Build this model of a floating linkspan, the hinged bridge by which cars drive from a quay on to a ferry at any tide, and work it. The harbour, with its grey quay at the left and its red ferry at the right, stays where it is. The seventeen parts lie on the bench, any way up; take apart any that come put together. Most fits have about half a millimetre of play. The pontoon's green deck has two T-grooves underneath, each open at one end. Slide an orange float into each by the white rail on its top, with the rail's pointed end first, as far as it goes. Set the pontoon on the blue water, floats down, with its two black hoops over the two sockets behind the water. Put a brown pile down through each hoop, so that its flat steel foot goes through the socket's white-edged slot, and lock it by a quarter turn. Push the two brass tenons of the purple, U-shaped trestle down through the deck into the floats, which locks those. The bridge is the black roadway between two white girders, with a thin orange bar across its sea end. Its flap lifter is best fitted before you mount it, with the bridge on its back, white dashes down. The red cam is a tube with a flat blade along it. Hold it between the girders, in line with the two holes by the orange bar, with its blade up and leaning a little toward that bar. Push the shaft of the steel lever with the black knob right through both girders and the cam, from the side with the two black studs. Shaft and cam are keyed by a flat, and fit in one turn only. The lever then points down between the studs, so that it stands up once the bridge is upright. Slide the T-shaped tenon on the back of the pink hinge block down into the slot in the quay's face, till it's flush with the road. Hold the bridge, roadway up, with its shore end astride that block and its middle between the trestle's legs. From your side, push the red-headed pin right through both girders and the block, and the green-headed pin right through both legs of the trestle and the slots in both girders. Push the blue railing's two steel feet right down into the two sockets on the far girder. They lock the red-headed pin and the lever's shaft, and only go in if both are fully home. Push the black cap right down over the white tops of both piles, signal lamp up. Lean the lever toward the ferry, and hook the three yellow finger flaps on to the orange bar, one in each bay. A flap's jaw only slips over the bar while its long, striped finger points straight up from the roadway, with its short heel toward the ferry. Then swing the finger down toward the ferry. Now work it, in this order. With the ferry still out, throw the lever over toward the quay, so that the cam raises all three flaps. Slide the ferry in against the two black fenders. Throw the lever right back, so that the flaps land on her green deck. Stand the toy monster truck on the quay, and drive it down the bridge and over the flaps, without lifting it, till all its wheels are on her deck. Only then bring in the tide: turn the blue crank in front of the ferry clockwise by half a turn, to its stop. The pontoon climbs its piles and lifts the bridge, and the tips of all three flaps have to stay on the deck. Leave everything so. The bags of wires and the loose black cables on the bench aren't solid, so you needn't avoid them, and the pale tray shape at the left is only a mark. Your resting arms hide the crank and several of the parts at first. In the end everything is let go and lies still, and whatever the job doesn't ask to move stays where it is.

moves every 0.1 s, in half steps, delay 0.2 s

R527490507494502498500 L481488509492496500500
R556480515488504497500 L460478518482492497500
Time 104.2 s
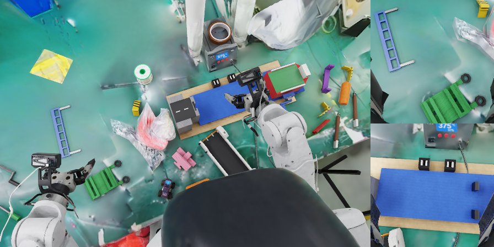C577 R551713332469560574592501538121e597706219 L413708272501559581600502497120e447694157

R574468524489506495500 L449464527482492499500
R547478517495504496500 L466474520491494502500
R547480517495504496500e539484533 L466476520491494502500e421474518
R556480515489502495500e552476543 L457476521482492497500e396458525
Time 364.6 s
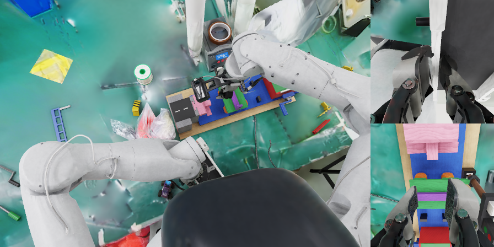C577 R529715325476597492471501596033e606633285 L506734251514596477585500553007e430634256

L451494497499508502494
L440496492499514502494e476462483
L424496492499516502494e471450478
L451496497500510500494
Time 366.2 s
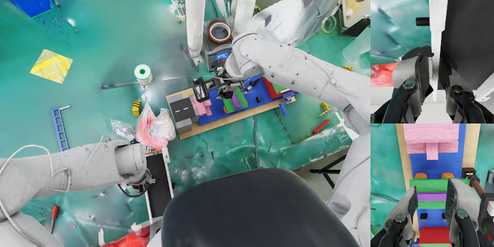C577 R529715325476597492471501596033e606633285 L462738248505597475598500518007e417612245

L456516494498508501494
L445524495498516499494
L435528495499516502494
L456518494499508502494e486510492
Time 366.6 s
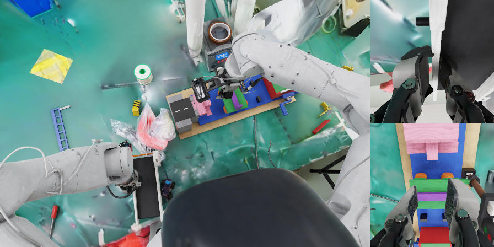C577 R529715325476597492471501596033e606633285 L452742247503597475600499509007e415612243

L467516493498506499494e484514491
L468518495498506499494
L468518495
L474514495500504500494
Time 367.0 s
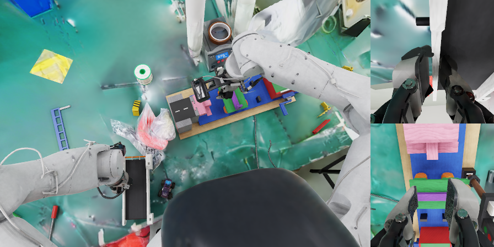C577 R529715325476597492471501596033e606633285 L444746247501597474600500502007e413614242

L478512496
L482508497498502499494
L484506498
L486506496499502502494
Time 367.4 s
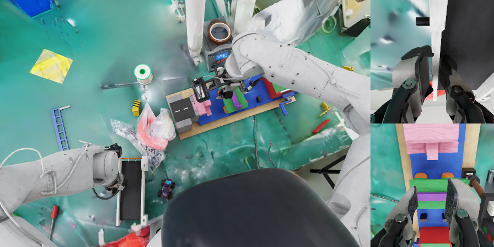C577 R529715325476597492471501596033e606633285 L440748246500597474600499500007e413615242

L488506497
L488506497500502500494
L488506499
L492504498
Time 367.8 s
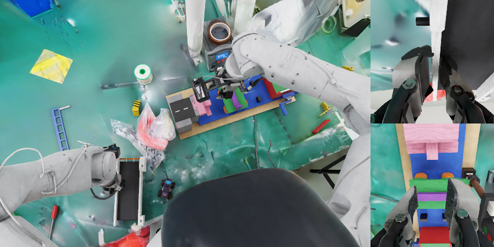C577 R529715325476597492471501596033e606633285 L438749246500597474600500498007e412616242

hold
hold
hold
L498510499
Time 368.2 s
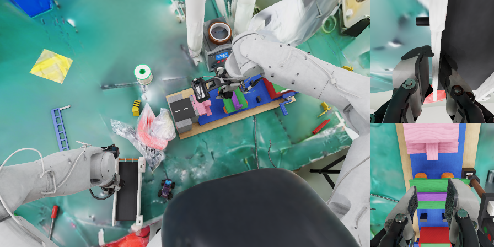C577 R529715325476597492471501596033e606633285 L437750246500597474600500498007e412616242

L498516499
L500518500498502499494
L502516501
L501514502
L502508501
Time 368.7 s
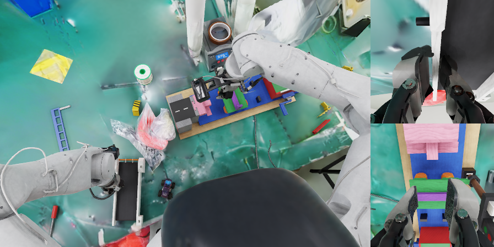C577 R529715325476597492471501596033e606633285 L436753246499596474600500497007e413619243

L501508502
L503510503
L504510501
L504506501
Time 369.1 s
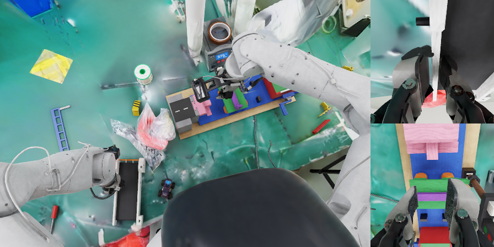C577 R529715325476597492471501596033e606633285 L436755246499596473600500497007e413620244

hold
hold
hold
L501500502502500501514
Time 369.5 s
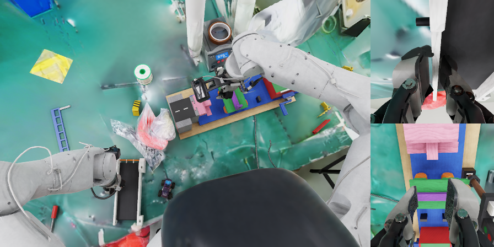C577 R529715325476597492471501596033e606633285 L436756246499596473600500497007e413621244

L502500501500500500514
L501498498500500500511
hold
hold
hold
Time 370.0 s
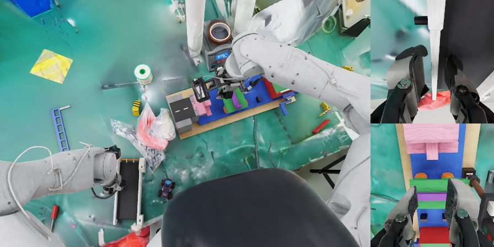C577 R529715325476597492471501596033e605633285 L437756246500597474600500497019e413621244

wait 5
R475486491490504506500 L499484504
R449470482482506514500 L499466510
R452470487484506512500 L501466513
R453468489485506510500 L501452513
R446464485482508512500 L499436510
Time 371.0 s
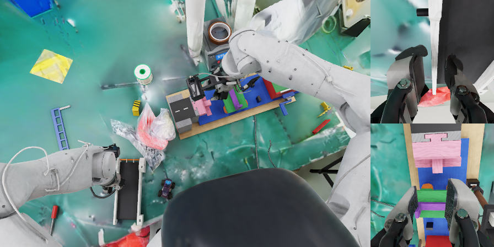C577 R523712322470594484474508596033e603632286 L436752247499597474600500497019e413617243

R448464486482506512500 L498436514
R448466486480508513500 L472452511504492501500e472468457
R444464485477508516500e478520506 L446466506507484504500e460476443
R458474488484506512500e486524505 L451478503505484504500
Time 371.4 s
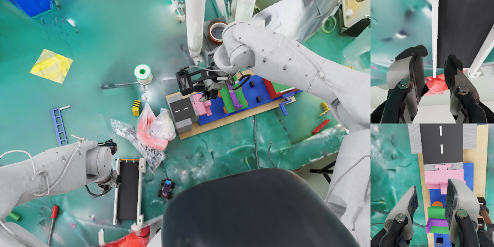C577 R511704318460587472478521595033e597632288 L435740249500597475600500498019e411609238

R456476486485506510495 L454492500505484504500
R447470481482508512495 L444502501509480505500
R443466482482506512500 L440506500509478506500
R450470484482506514500 L435506501509478506506
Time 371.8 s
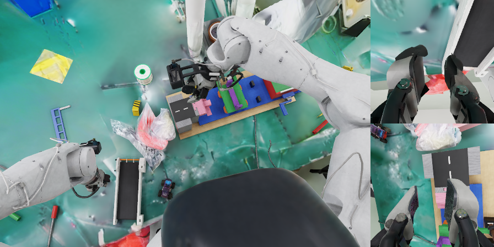C577 R501698315450579463480531593029e593634289 L424738249500598480599503511019e405607229

R452472485482508514500e482530503 L429506501509480505506e469510454
R456474486480508513500e485534502 L427506501507480504500e470514452
R447468481479508515500 L431506502509478505500
R441466482480508513500 L431508504511476507500
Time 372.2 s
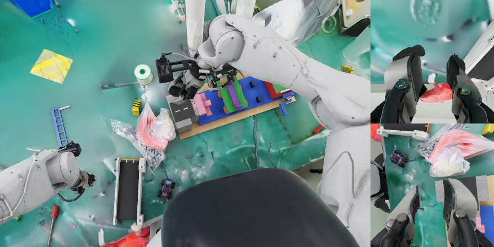C577 R491691311442568456481542589029e589637290 L410739249498599485596506526025e399608221

R445466483482506512500 L437506502509478506500
R447468483482506514500 L435506501509478505505
R447468483479508515500e477532500 L429506501509476505505
R453472483480508513500e480534499 L434506500507478504500
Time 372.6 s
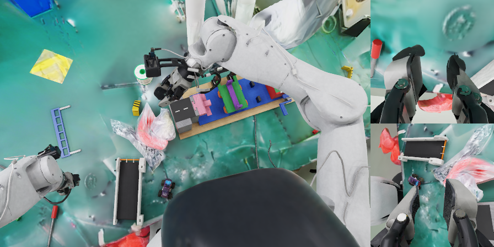C577 R479684307433556451481552584029e584641290 L397740250496600491591507541026e395610213

R474484489488504507500 L433506502509480505500e483520464
R492496498 L429506501509480506500e483524462
L434506500509480506500
L432506504509476505500
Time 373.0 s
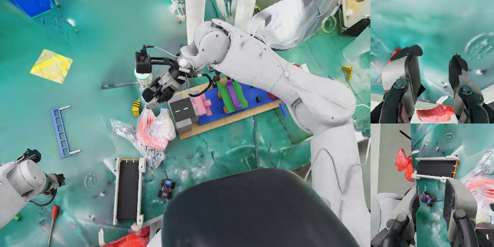C577 R473681305429548448481558579029e581644290 L383742249493600496583508555029e392613207

L429508503511472505500
L441506503509478506500
L444504501507482504500
L435506503507482504500
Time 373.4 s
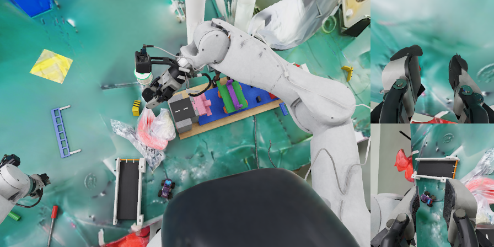C577 R473681305429548448481558579029e581644290 L370743249489599501573507568029e390617203

L423506502509482506500
L425508502511478507500e494528486
L429506501511476507500e494530486
L440506498509478505500
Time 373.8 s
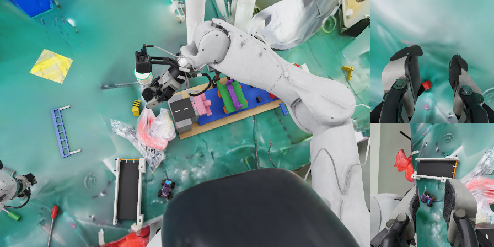C577 R473681305429548448481558579029e581644290 L356744250485599506563505577029e390621201

L452504501505484504500
L460504502505488504500
L468502504503492503500
Re501510498 L475502501504492501500
